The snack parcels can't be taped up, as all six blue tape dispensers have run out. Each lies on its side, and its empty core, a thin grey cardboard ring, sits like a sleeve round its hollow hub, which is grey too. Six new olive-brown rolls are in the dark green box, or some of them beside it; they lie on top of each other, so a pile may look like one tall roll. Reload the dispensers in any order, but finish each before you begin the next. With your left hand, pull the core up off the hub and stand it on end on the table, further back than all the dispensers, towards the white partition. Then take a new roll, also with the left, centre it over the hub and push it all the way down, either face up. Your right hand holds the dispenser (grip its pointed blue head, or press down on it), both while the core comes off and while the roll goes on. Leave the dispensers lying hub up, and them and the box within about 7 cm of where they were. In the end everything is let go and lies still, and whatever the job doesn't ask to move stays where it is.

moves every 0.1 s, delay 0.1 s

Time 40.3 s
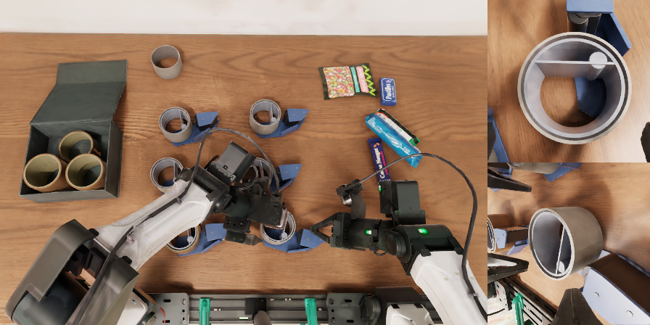C570 R538677274430570515570571495000 L513683280559579486477500403095

R504531481488503496500 L502522495500498505500
R504523478487503496500 L516510498501498504500
R503516482490502496500 L523504493500499502500
R503514483491501497500 L526500493499499500500
R503514484492501497500 L515501496
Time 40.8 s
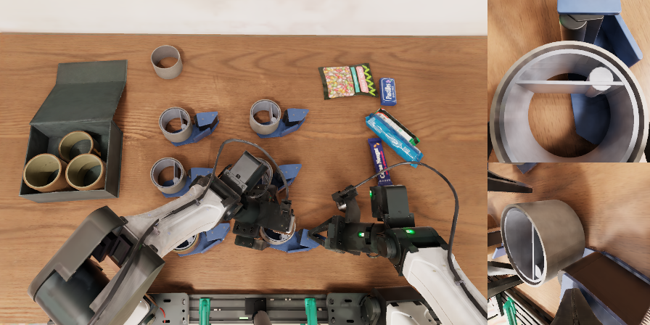C570 R538681272431571513570570490000 L520686277559579484475499403095

R503514484493500497500 L506502500499497502500
R502514484492500497500 L500503502500497502500
R502514484492500497500 L499502502
R503513485493500497500 L499503502
R503513486494500497500 L499503502
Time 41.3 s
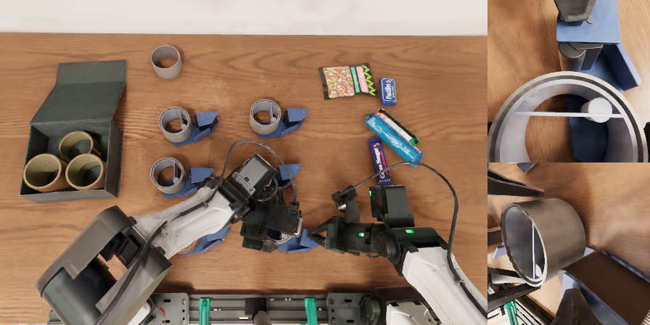C570 R538681272430570512569571489000 L522686277559579484476498403095

R504512488495501496500 L498503502
R504512489495501496500 L498502501
R505512491495501495500 L498502500
R505512491495501495500
R505511491496501495500
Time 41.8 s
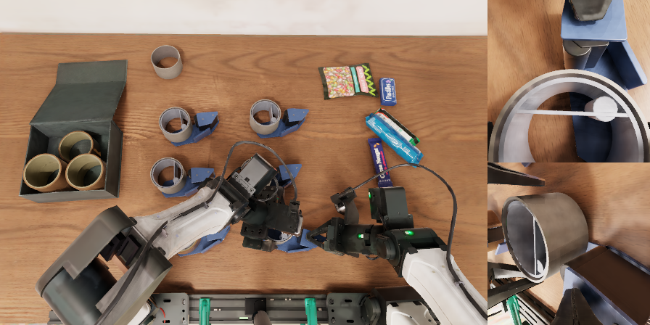C570 R538681271429570512569572489000 L522686278558580485477499403095

R505511492496501495500
R505512491496501495500
R506512491496501495500
R506512491496501495500
R506512492496501495500
R506512492496501495500
R506512492496501495500
R506512492496501495500 L499500499500500500468
R506511492496501495500 L499499499500500500468
R506511492497501495500 L499496499500500500484
